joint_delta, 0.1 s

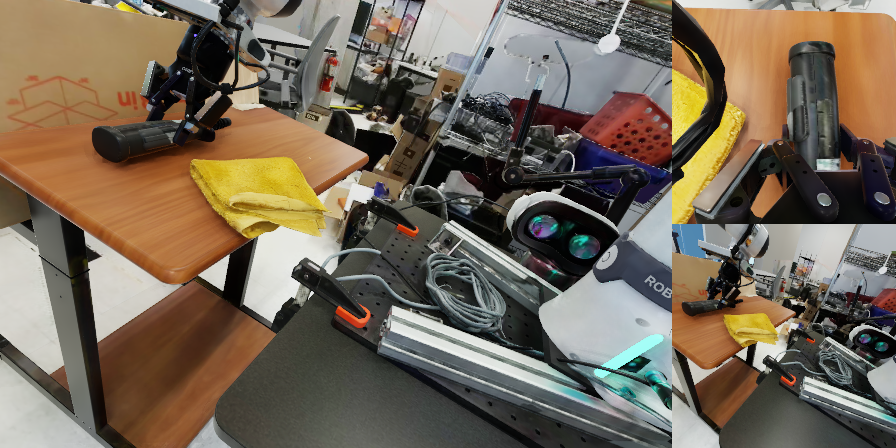R joints -1 47 -1 -90 41 123 54, 661 94 27, -8 56 -82, 99 12 -2, 52. Camera 235 439 253, 27 -82 -51, -83 -46 30

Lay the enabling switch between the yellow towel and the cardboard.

R506506501498503521498460
